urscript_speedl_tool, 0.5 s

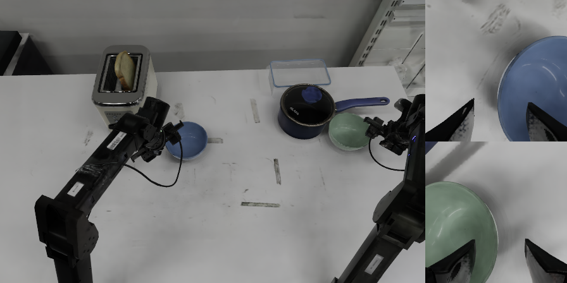R 488 801 479, -5 91 42, 84 27 -48, 44. L -151 791 449, 9 94 34, 82 -26 51, 45. Camera 870, -1 86 51, 100 1 0

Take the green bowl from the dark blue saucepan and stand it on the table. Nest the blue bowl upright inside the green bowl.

speedl(in_tool([-0.013, 0.000, 0.035, 0.01, 0.00, 0.00]), a=5) # right
rq_move(201) # right
speedl(in_tool([-0.011, 0.001, 0.038, 0.00, 0.01, 0.00]), a=5) # left
rq_move(196) # left
